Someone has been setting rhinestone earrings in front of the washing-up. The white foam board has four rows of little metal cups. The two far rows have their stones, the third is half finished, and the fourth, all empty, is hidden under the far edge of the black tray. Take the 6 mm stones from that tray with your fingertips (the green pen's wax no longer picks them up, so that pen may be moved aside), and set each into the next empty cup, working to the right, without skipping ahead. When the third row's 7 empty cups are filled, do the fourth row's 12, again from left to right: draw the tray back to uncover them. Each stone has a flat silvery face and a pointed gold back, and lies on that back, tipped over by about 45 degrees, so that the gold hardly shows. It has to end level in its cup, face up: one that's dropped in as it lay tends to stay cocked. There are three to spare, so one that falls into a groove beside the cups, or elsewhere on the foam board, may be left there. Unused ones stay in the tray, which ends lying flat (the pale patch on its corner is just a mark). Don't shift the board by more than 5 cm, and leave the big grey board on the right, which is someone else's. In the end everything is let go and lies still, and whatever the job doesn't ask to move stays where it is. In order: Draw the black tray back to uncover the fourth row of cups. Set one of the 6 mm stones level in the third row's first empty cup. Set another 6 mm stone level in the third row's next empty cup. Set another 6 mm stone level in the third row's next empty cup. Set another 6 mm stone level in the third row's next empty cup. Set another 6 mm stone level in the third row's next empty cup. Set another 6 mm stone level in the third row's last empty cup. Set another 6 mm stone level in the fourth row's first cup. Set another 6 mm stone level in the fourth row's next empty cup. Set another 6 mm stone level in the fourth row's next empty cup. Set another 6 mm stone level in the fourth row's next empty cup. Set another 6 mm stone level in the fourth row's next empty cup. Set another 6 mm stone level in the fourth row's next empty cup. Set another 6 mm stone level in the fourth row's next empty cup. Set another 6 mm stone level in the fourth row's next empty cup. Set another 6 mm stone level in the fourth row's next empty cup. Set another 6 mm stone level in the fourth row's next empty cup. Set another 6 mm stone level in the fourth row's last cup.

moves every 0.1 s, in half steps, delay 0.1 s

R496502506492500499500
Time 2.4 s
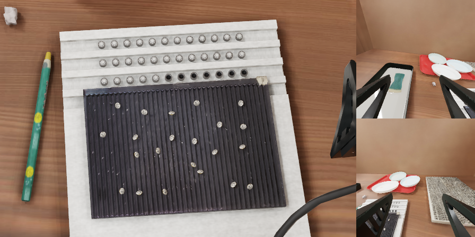C571 R559636313486506599599506514095 L436638314496508600599487505096

R489506511482498497500
R475502510474498494500
R467480506475500492500
R460476503475502490500
R460480503473508490500
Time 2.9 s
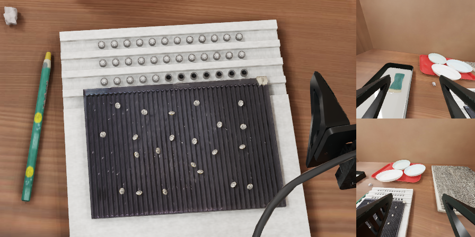C571 R551644313479529593598506520095 L436638314496508600599487505096

R458486503473512492500
R460484505472516496500
R460484505474518498500
R455484507474518500500
R451484508474516502500
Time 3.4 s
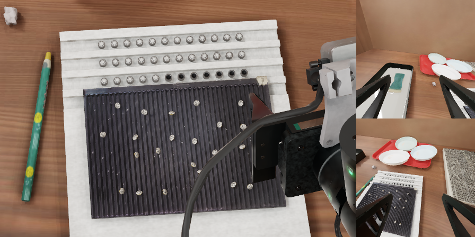C571 R538650311481559579597501523095 L436638314496508600599487505096

R445484510474516502500
R439488507472512504500
R431488507472512504500
R429492507471510506500
R429492507475508506500
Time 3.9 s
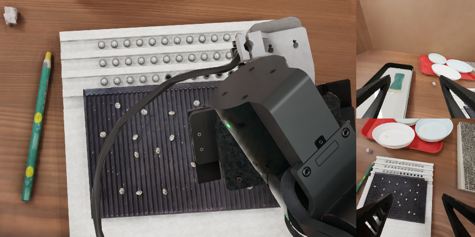C571 R527656309491580559598497520095 L436638314496508600599487505096

R443488508483508509500
R449490506485506509500
R454490505485504509500
R456492505487504509500
R458490505489502509500
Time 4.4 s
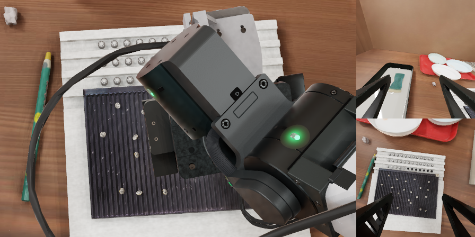C571 R520660308494589544598497518095 L436638314496508600599487505096

R462488505491502507500
R467486508495502508500
R469488508493502508500
R473490508492502505500
R473494508490502505500
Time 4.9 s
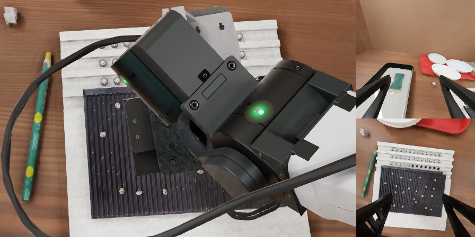C571 R516662307495593536598498518095 L436638314496508600599487505096

R477492510492502505500
R479486510497502508500
R483482513501502508500
R485480513504504506500
R487478515504504506500
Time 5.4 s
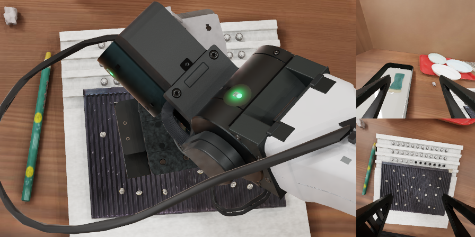C571 R514664306495595530598499519095 L436638314496508600599487505096

R487478515504504506500
R491484511504502506500
R498492506
R500496504
R500496504
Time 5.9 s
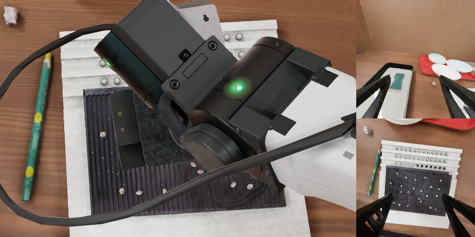C571 R513662307494595531598501518095 L436638314496508600599487505096

R498496504
R498496502
R498496502
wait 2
R497502514494504500500
R496506528488506499500
R494524548478508496500
R496542554468508494500
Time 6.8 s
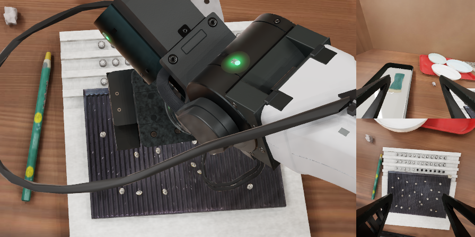C571 R512661312493595530599502514095 L436638314496508600599487505096

R494552552470504494500
R491552541474500496500
R492546527480496497500
R495540520482496497500
R497534514484496497500
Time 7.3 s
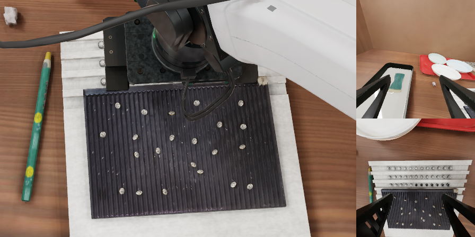C571 R511669323497599515600502506095 L436638314496508600599487505096

R497528510488494497500
R500528502488494497500
R502530494488496497500
R503532492486496497500
R503532492486498497500
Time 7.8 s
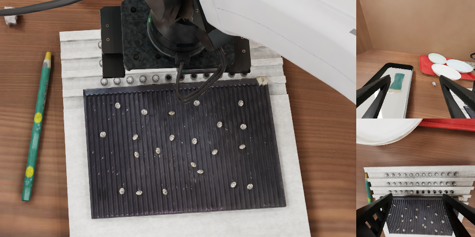C571 R510672326497599510600503506095 L436638314496508600599487505096

R503532492486498497500
R503528492486498495500
R503522492490496495500
R503518492492496497500
R505516490494496498500
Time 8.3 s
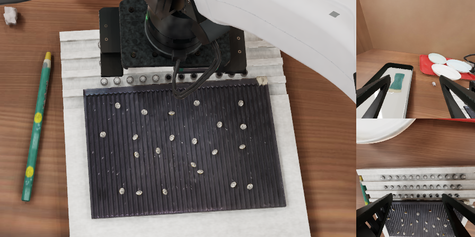C571 R510675326497600506600503505095 L436638314496508600599487505096

R507516488492496495500
R507516488494496496500
R507516490494496496500
R505514490494496498500
R505512490494496498500
R502506494
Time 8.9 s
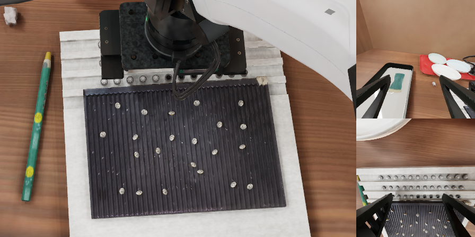C571 R510677326497600505600502506095 L436638314496508600599487505096

R502504496
R502502498
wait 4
R500500494
R501500490502500498500
R502500480
R504500468
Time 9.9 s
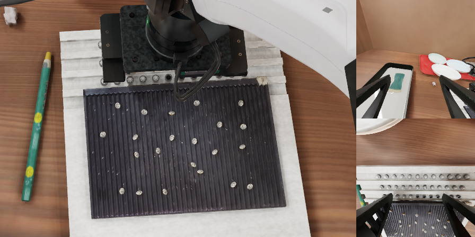C571 R510677325498600503600502507095 L436638314496508600599487505096

R505494464
R503494458
R501494454
R502494452
R499494462
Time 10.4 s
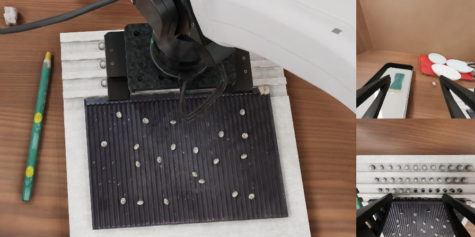C571 R511678320499600503600501507095 L436638314496508600599487505096

R498494468
R498494470
R500492468
R500494470
R498494468
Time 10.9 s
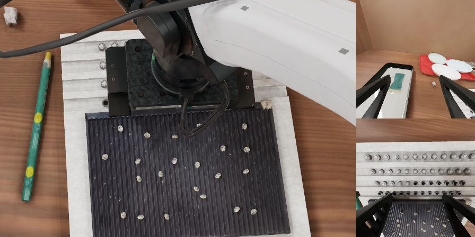C571 R512678317499600503600501507095 L436638314496508600599487505096

R498494468
R498494474
R498494480
R497494484
R497494484
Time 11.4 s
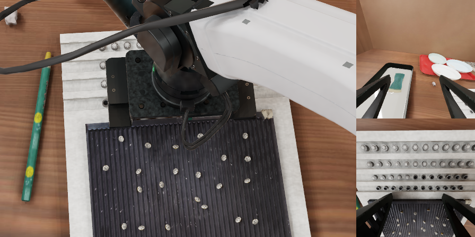C571 R512678314499600503600500507095 L436638314496508600599487505096

R497494486
R497494486
R497494490
R498494496
R498494502
R498496504
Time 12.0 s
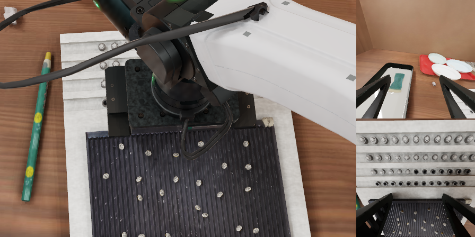C571 R512677312500600503600500507095 L436638314496508600599487505096

R498496504
R498496504
R498496504
R500498504
R500498502
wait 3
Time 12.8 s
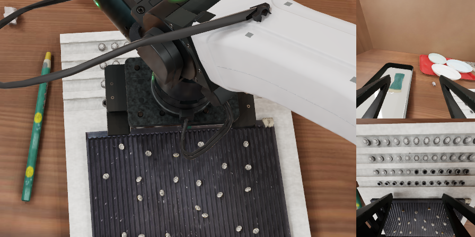C571 R512677312499600504600501506095 L436638314496508600599487505096

hold
R500490506498498500460
R499480510496496500460
R497462510496494500460
R491444513496490504460
R488454495498492506470
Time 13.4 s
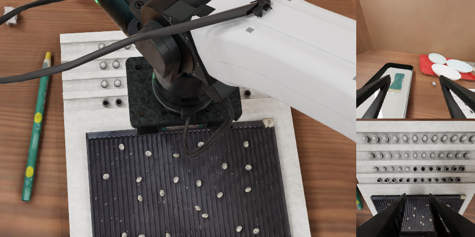C571 R513674311501600501600499508034 L436638314496508600599487505096

R489466483499492508489
R492480473498494506500
R497492466494494502500
R501502462492496499500
R502504468492496499500
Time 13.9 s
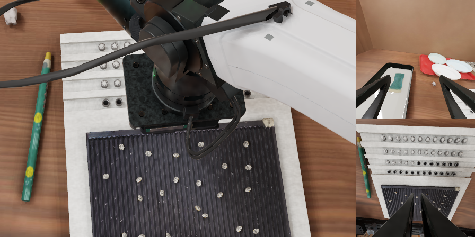C571 R511669309498600502599502511014 L436638314496508600599487505096

R502506474494498500500
R502510478494498500500
R502514476492498499500
R502514478492500499500
R499510484
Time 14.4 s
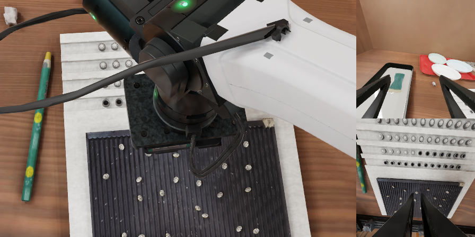C571 R512670304499600499599501513014 L436638314496508600599487505096

R497506490
R496504494
R496504494
R498504494
R498502496
hold
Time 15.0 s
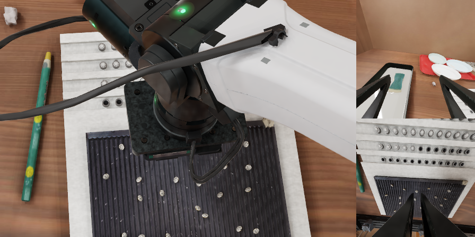C571 R512671303499600497599501513014 L436638314496508600599487505096

hold
hold
hold
R500510498
R500516498
R500522496
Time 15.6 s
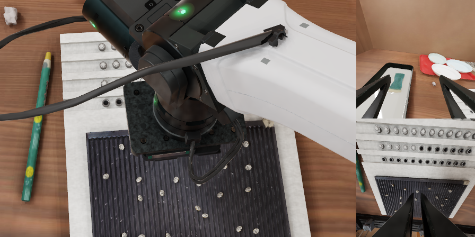C571 R512672303498600497599502513014 L436638314496508600599487505096

R502522494
R502524494
R502526494
R502524494
R504522494
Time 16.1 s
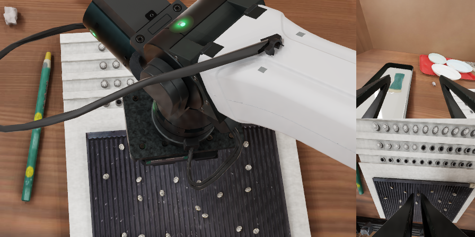C571 R511674303497600499599503513014 L436638314496508600599487505096

R504518494
R504516496
R504516496
R504516496
R504514496
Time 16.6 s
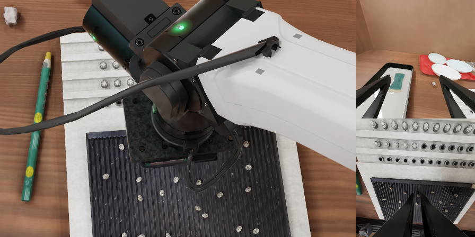C571 R511675302498600498599502513014 L436638314496508600599487505096

R502508498
R502504498
hold
hold
hold
R500500500500500500491
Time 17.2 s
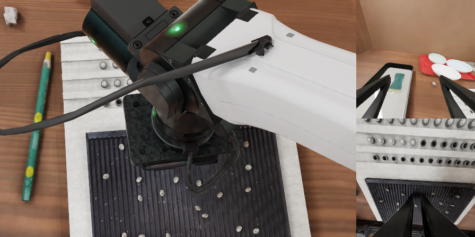C571 R512676302499600497599501513014 L436638314496508600599487505096

R500500500500500500491
hold
hold
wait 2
R500492502508502503506
R500482502516506503500
